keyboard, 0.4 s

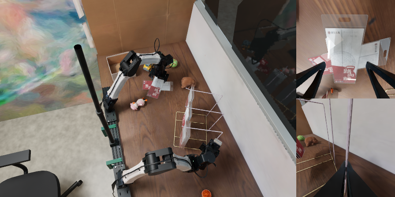R 384 1092 388, 60 16 78, 79 1 -61, 3. L 78 1197 902, -1 100 0, 94 1 -33, 91. Camera 1240, 0 85 52, 100 0 0

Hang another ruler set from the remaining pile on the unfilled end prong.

R> x3 L> d2 w1
